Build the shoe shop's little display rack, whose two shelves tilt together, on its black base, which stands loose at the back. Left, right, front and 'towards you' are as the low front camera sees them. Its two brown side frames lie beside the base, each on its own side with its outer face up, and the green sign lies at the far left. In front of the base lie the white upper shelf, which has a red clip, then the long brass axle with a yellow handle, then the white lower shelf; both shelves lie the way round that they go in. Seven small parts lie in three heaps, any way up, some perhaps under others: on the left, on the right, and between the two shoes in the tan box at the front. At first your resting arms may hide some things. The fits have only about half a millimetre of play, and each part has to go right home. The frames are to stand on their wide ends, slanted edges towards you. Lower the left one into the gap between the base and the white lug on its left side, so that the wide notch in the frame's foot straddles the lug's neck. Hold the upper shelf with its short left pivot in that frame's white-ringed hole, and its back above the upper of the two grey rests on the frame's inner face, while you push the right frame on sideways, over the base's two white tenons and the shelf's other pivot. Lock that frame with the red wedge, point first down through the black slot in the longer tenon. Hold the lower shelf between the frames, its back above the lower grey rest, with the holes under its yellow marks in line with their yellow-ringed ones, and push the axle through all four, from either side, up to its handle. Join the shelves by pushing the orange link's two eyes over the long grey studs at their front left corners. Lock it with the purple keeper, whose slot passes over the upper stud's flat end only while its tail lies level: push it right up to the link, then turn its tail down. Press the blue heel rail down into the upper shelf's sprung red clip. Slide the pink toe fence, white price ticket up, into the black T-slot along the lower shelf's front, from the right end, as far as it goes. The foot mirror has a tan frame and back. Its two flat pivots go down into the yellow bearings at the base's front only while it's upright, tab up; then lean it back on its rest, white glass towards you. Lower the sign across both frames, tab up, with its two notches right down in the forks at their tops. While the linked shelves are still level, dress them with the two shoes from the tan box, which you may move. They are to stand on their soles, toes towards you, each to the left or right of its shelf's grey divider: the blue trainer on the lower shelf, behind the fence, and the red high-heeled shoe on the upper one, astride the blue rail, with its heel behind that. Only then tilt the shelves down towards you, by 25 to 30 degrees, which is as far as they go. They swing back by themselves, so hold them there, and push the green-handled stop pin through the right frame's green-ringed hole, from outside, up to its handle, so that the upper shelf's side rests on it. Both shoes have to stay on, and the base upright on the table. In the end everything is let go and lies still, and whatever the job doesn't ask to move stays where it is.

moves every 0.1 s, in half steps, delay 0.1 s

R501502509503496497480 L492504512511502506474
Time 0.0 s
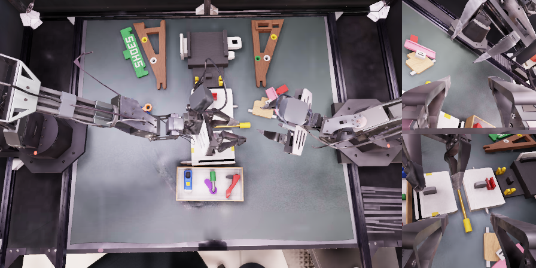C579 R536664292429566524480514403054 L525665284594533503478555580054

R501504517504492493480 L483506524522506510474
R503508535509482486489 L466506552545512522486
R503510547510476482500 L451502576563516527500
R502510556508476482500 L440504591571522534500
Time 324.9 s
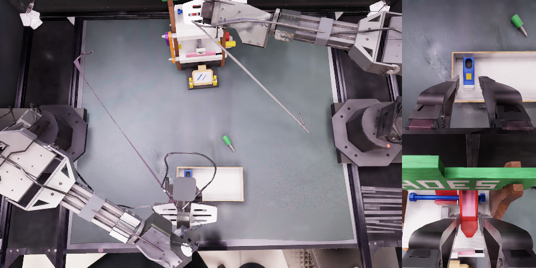C579 R504657364493581558401500488022 L489684250500582557400500500026

R501512509
R502516507
R504520506
R506522506
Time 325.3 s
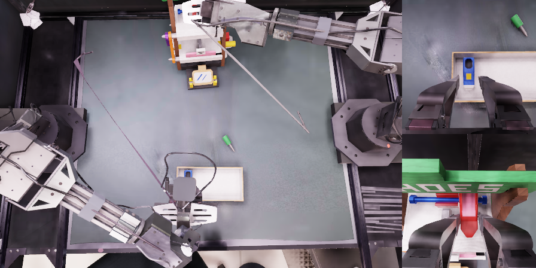C579 R503658364492581559401499487022 L489684250500582557400500500026

R511524506
R511522506
R511516506
R511514506
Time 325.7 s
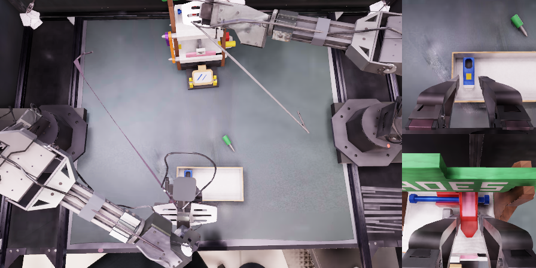C579 R503659364491581559401499487022 L489684250500582557400500500026

R509514505
R509514505
R509510505
R507506504
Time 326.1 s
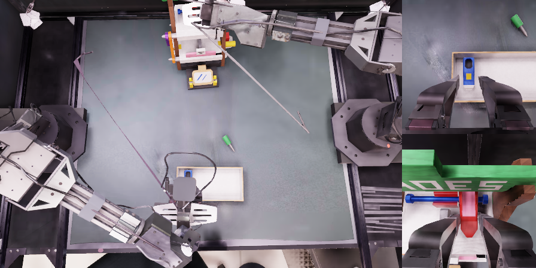C579 R504661365493581559401500488022 L489684250500582557400500500026

R502504501
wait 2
L500506500
L501512498
L499528497
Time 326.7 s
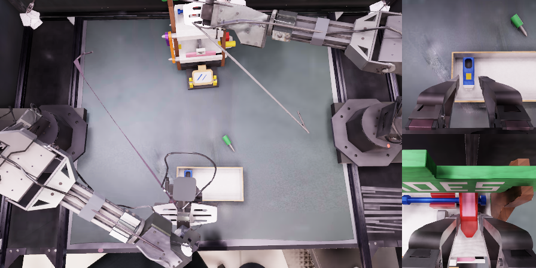C579 R504661365493581559401500488022 L489684250500582557400500500026

L498544499
L496538499
L496534499
L496534501
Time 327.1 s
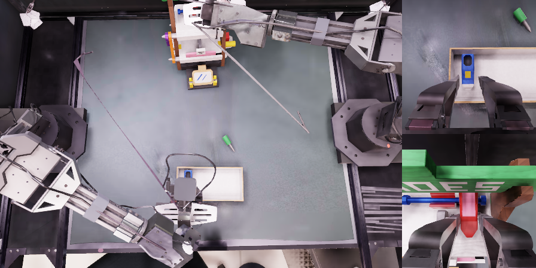C579 R504661365493581559401500488022 L490689249500582557400501500026

L496534499
L496530499
L496524501
L496522501
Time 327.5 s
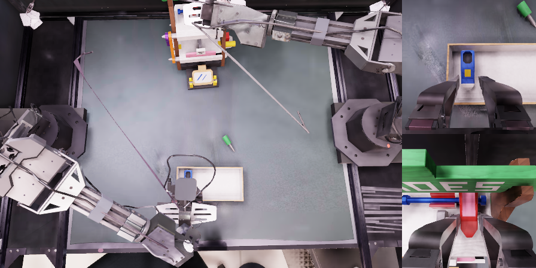C579 R504661365493581559401500488022 L490693249500582557400501500026

L497522501
L497522501
L497518501
L497514501
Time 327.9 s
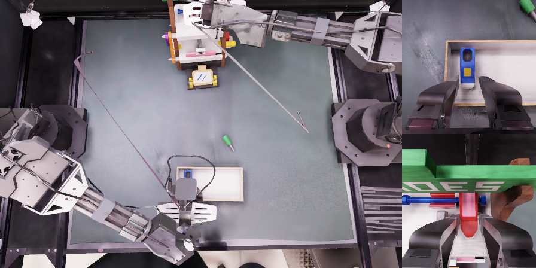C579 R504661365493581559401500488022 L490696249500582557400501500026

L496512501
L496508501
L497508501
L497508501
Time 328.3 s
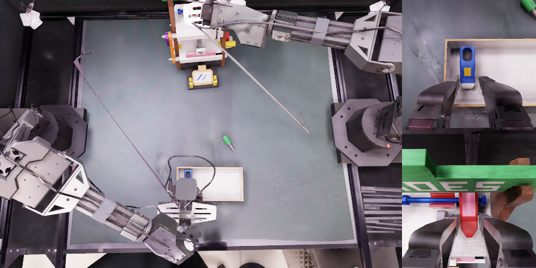C579 R504661365493581559401500488022 L490697249501582557400501500026

L496506501
L497506501
L498502499
hold
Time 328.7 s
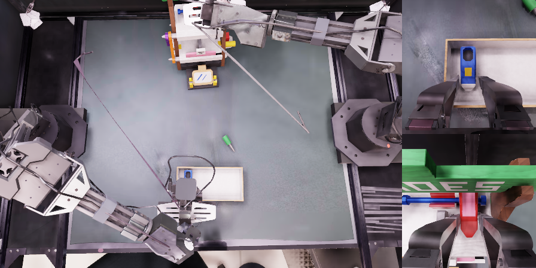C579 R504661365493581559401500488022 L489697250500582557400500500026

hold
L500502500502500501473
L500500500502500501473
L501500498500500500481
L501500498500500500481
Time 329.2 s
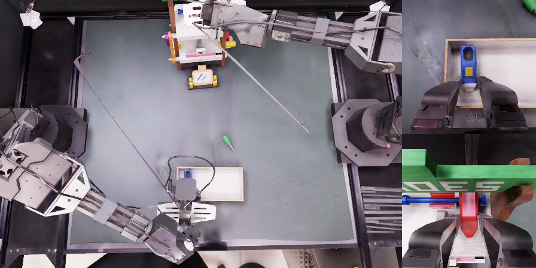C579 R504661365493581559401500488022 L489698250500582558400500500019

L501500498500500500481
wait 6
R501500498500500500514
R502498501500500500509
R500498500500500500507
R499494502
R498494499
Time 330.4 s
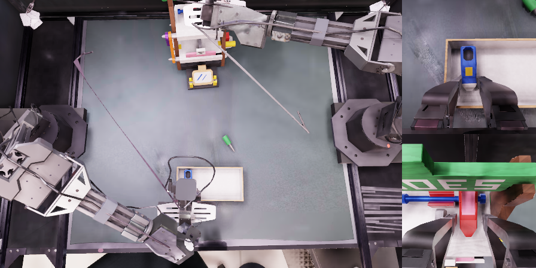C579 R505662365494581558401501488031 L489698250500581558400500500019

R499494502
R497494501
R499494502
R498494499
R497494501
R499486497
R501484492
R501466479
R500450468
R503442453501492503500
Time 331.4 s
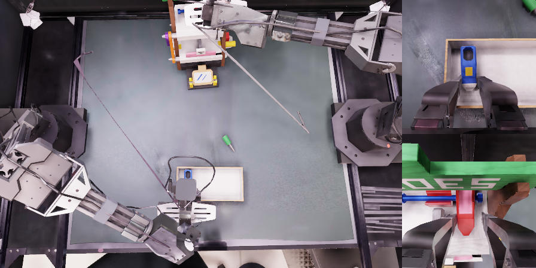C579 R506661364496581558401502490031 L489698250500581558400500500019

R509440442499486504500
R533460420496470499500 L497490501
R556480403494456494500 L499476502
R573496390492442493500 L499450502
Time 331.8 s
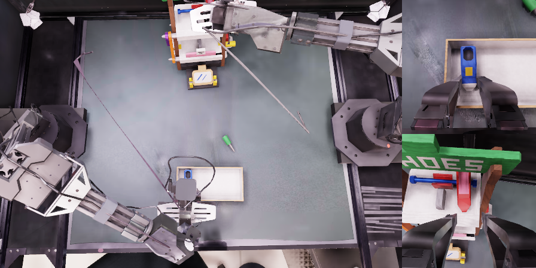C579 R510653354490582556402502479031 L489698250500581558400500499019

R580506381490436492500 L501420503
R585512379491436490500 L509412522
R587516380491436490500 L516416546499498497490
R588518378489436490500 L529432590
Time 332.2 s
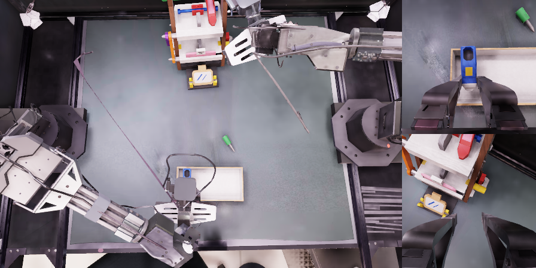C579 R524652335475586545418506444031 L489688251499582558400499500019

R587518380489436490500 L535444622501494498490
R587522380489436488500 L535454641501492498490
R587522380487436487500 L534458644501492498490
R590524378487436487500 L534458642501494498490
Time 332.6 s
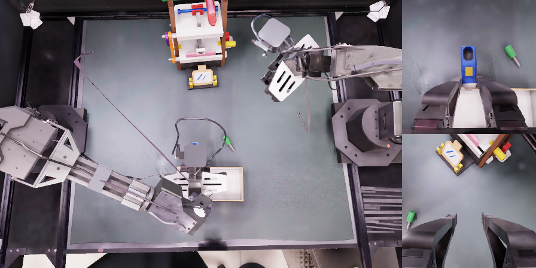C579 R540653315465589528447506415031 L495680270498582557400499497019

R592526379488436485500 L533458640503494499490
R588526382488438485500 L533460640
R588526384489438484500 L537456639501496496490
R570524412492452487500 L537454639501494496490
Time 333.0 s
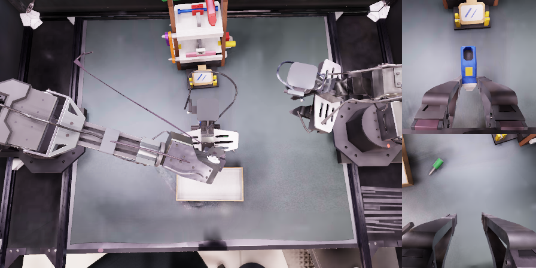C579 R555654295463592509484503401031 L501676294495582557400498493019

R552524433494466487500 L537452639501494496490
R529520463495484490500 L537458635501494496490
R515518482498492493500 L534470632503494499490
R505516491500496494500 L522490609
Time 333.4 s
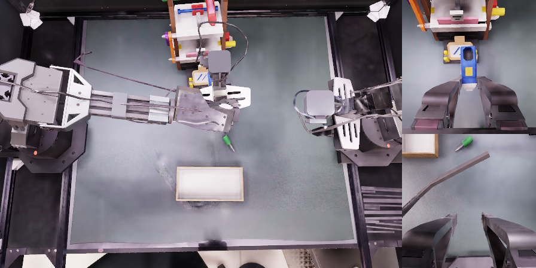C579 R563655286465594500502500400031 L508669317494582557401500490019

R504516493500496494500 L512504589
R503514492498498493500 L507516568
R503516492500498494500 L502522556
R502514494500498494500 L500518542
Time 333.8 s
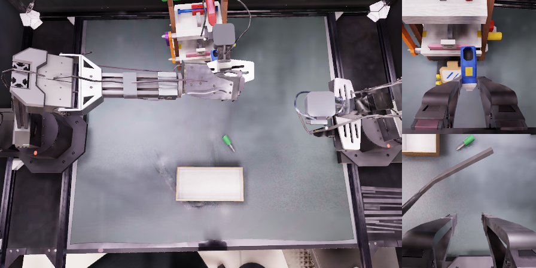C579 R563656285466594499503500400031 L510671332493582557401500488019

R501508496 L497516533
L496510520
L495506509
L496502507
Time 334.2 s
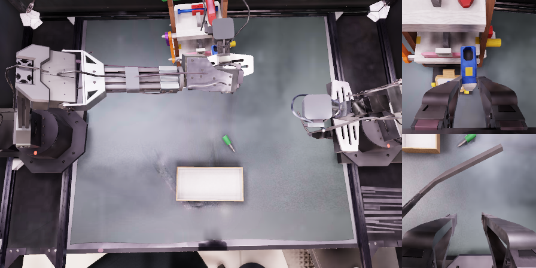C579 R564657285468595499504500400031 L510673336494582557401501488019

L494502506
L496500505
L496500507
L496500505
L497500503
hold
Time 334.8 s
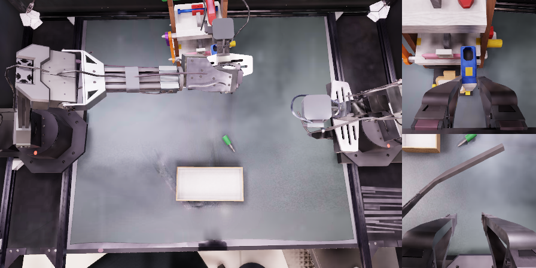C579 R564657285468595499504500400031 L510673337493582557401500489019

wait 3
L500498506
L499498516
L498498531
L497500539
L498500544
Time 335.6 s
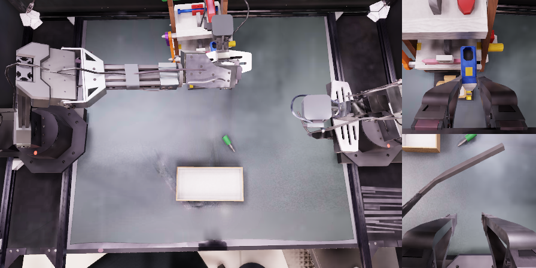C579 R564657285468595499504500400031 L509674340493582557401499489019

L500500544
L500500544
L502500543
L504500525
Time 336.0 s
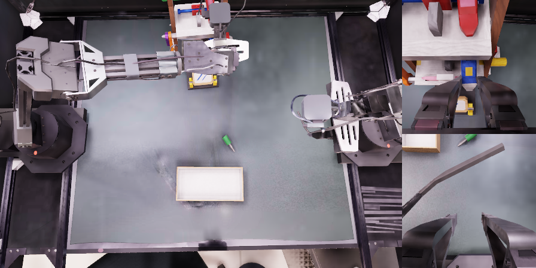C579 R564657285468595499504500400031 L507674348493582557401499489019

L506498519507500498490
L508498515511500498490
L507500511517500499490
L506502506519500500490
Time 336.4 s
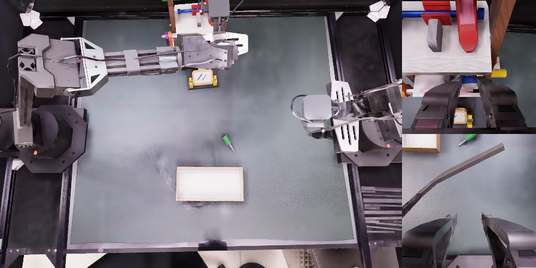C579 R564657285468595499504500400031 L507673353493579561401500488019

L504508501520502503490
L503512503518502502490
L503516503518502502490
L504516501516500501490
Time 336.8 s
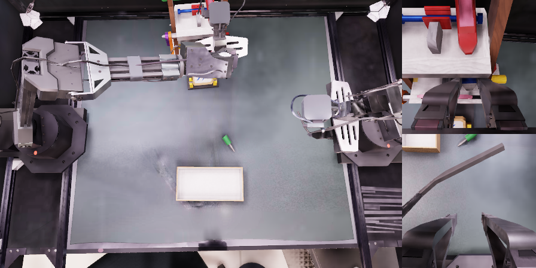C579 R564657285468595499504500400031 L507674354492571570401500488019

L504518499506502502490
L503518497497502501490
L504516495488502498490
L501516496482500498490
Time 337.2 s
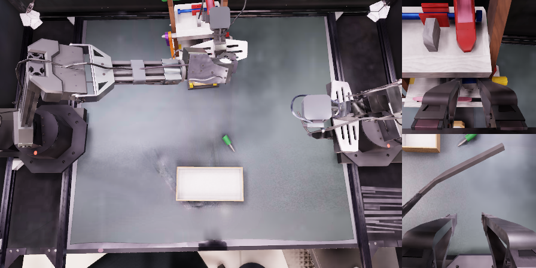C579 R564657285468595499504500400031 L508676355492569572401500489019

L500514500482498498490
L502506501486498497490
L506498502491498495490
L504500501
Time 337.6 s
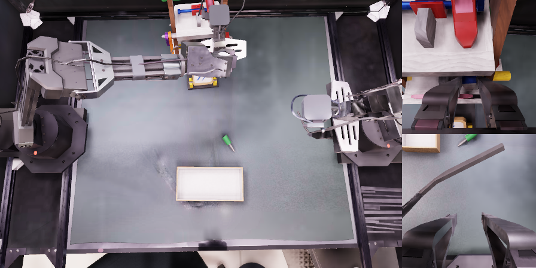C579 R564657285468595499504500400031 L507679354492575565401499489019

L504496501
L504496501
L503494503
L503494503
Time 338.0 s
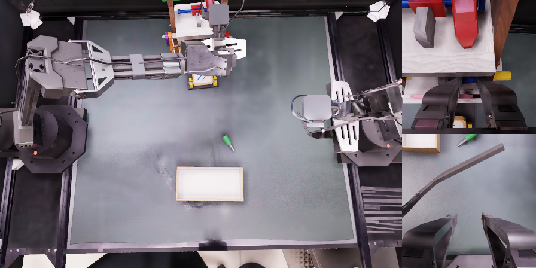C579 R564657285468595499504500400031 L507679354493576564401499489019

L504496501
L502496501
L503496499
L503496499
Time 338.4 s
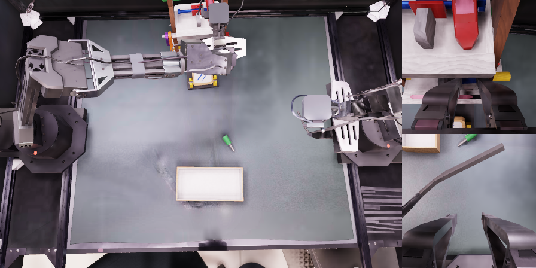C579 R564657285468595499504500400031 L507679355493577564401500489019

L503496497
L502496501
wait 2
L502498501500500500514
L500500500500500500508
L500502500500500500505
L498502499
hold
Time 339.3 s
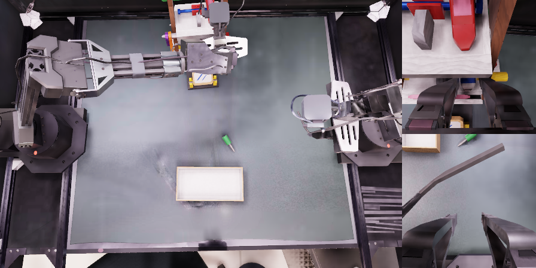C579 R564657285468595499504500400031 L508679355494577564401501489026

hold
L496504499
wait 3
L500496494
L499488489
L501478477
L503464465
L506458451
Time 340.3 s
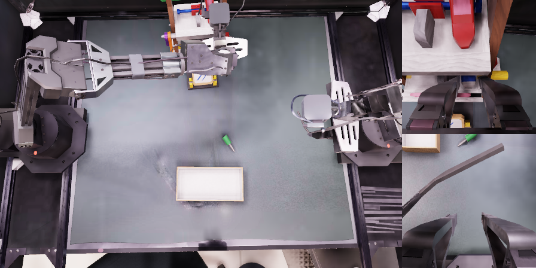C579 R564657285468595499504500400031 L508677353493577564401500488025

L509456448
L501458441498510499500
L493458434496520499500
L462466424492538504500
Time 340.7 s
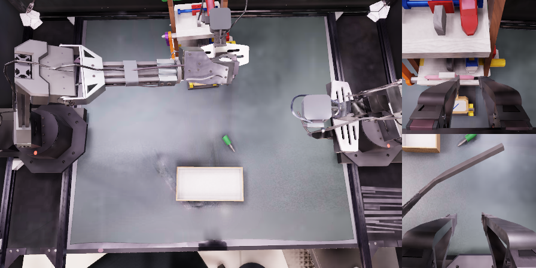C579 R564657285468595499504500400031 L507671344493577564400499491025

L440476416489552507500
L424478411489564509500
L417484409487568508500
L416486406486570510500
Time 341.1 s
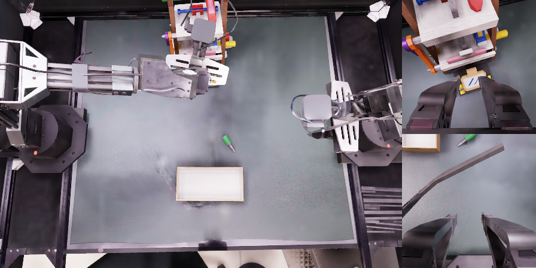C579 R564657285468595499504500400031 L495666331509581558403494523025

L414490404486568510500
R489510501497506495500 L414492404486568510500
R477516501493514489500 L412496403485568512500
R449532500487528477500 L412496405485568512500
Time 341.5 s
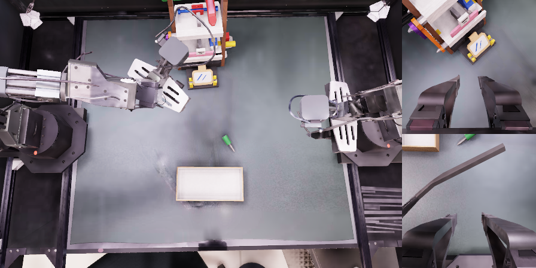C579 R563658285470595499502499400031 L479661314527586544423492563025

R427542498480542466500 L412498403483568513500
R411552500476548458500 L412498403483568513500
R408554498475552456500 L412498403485566514500
R408556498475552454500 L414498404485564514500
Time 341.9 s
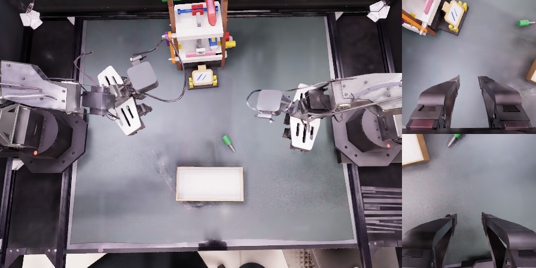C579 R551667285492599493476491403031 L462658298536590523457494590025

R406554496475552454500 L416500406484562516500
R406552496475552456500 L436504428487548514500
R406550498475552456500 L455506447490534511500
R408548497476550458500 L479510470495518509500
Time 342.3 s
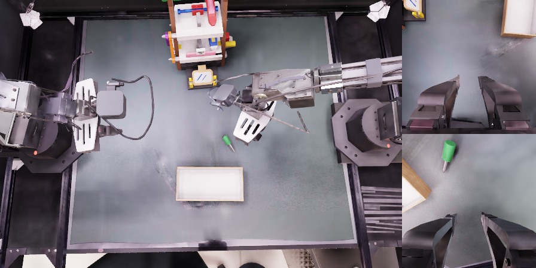C579 R535679284516596477443490418031 L448655285537593505491499600025

R411546495476548458500 L493512483497508508500
R430528493481536468500 L503514491498502506500
R449512495486526478500 L505512491498502506500
R470496496492512491500 L504512493498502506500
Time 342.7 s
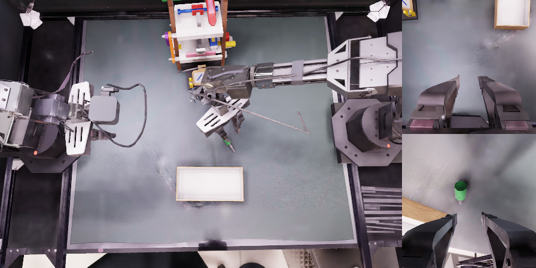C579 R521689285530586459422498438031 L446655283536593502496500600025

R485486495496506499500 L504510495
R492480493 L505506497
R495478496 L504502499
R495480496
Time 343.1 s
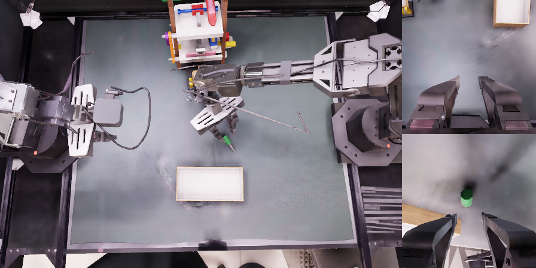C579 R519691284532584456419500441031 L446657282533594501497500600025

R495480496
R497482497
R496484499
R496484499
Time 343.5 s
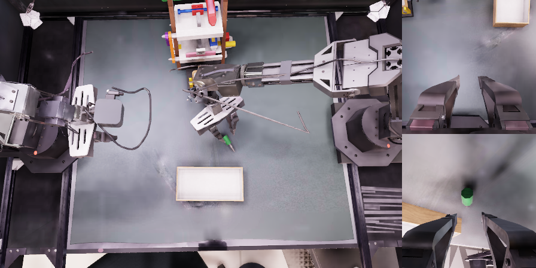C579 R519690284532584456419500442031 L446657282533594501497500600025

R496488499
R499494497
hold
hold
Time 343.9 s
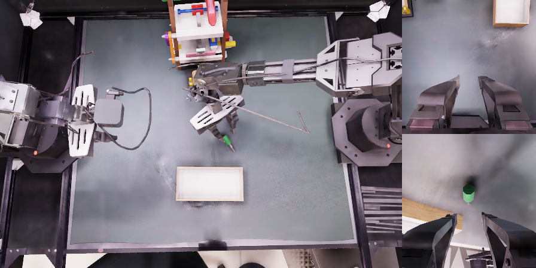C579 R518688284530584456419499442031 L446657282533594501497500600025

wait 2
R501508498
R502516501
R503528499
R504536499
R507542498
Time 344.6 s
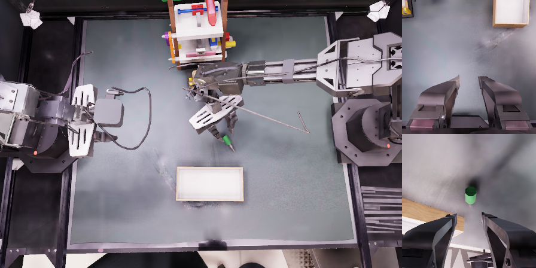C579 R517689284528585456418497442031 L446656282534594501497500600025

R511542498
R513540498499496496500
R511538498
R511538498497498495500
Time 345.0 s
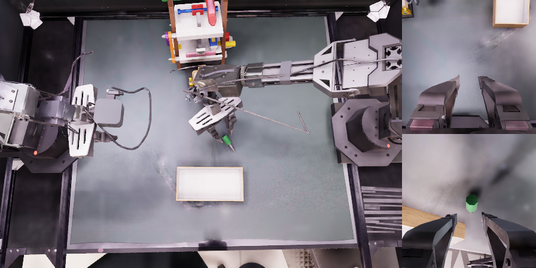C579 R517692285528586456418497442031 L446656282534594501497500600025

R514538496498498493500
R514534496498498493500
R512534496499498496500
R512528496
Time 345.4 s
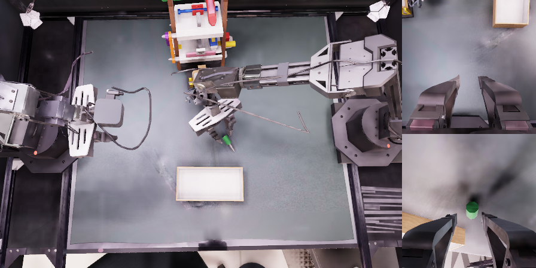C579 R517695284528585456418497443031 L446656282534594501497500600025

R514524496497496495500
R514520496498496493500
R514520496498498493500
R512518496497498495500
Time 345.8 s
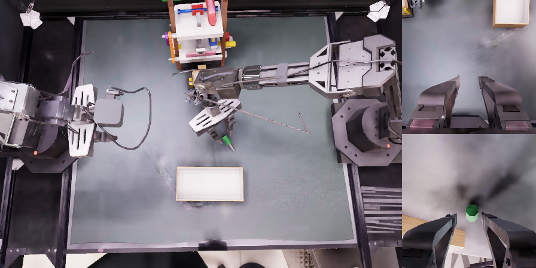C579 R517696284528586456418497442031 L446656282534594501497500600025

R511518498
R509516497
R507510498
R504506499
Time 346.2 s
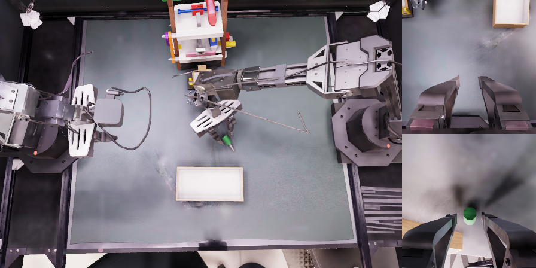C579 R518698284530585456419498442031 L446656282534594501497500600025

hold
hold
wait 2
R500500500500500500470
R498500499500500500470
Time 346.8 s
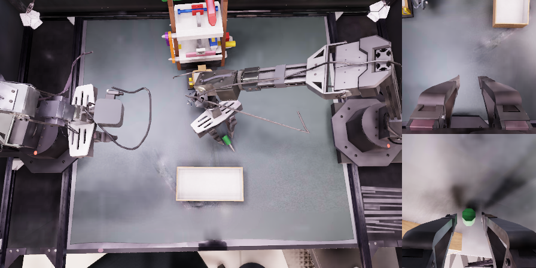C579 R518698284530584456419498442024 L446656282534594501497500600025

R498500499500500500484
R498500499500500500486
R500500500500500500486
R500500500500500500486
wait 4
R500490500
R500478500
R503454505502504501490
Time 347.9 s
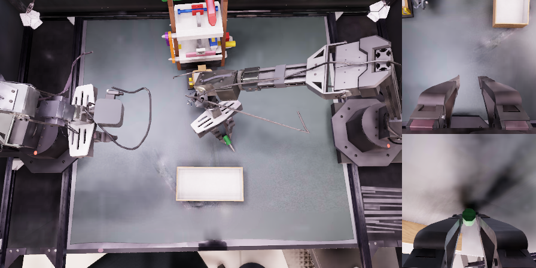C579 R519698284530584455419498442016 L446656282534594501497500600025

R503432509501506503490
R519424536502526511490
R536430561502546518490
R550442597504568525490
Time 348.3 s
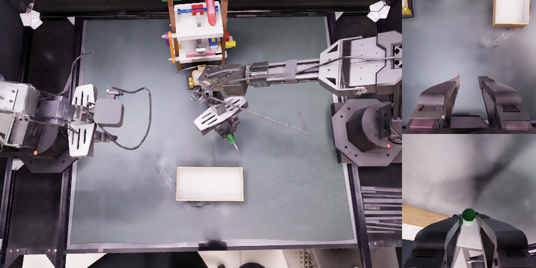C579 R521690285526585454415497447016 L446656282534594501497500600025

R556448616503582528490
R556454622502588530490
R553458624502588530490
R544460627503588528490
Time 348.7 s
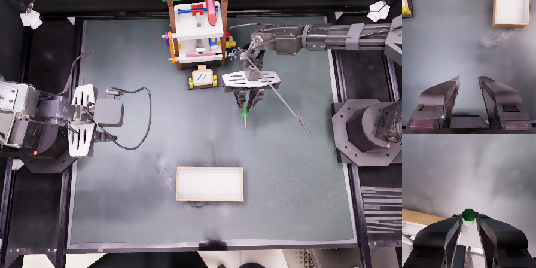C579 R530682304489587451402482491016 L446656282534594501497500600025

R539460629503588528490
R529460632501588528490
R524462637501586528490
R515462644501586528490
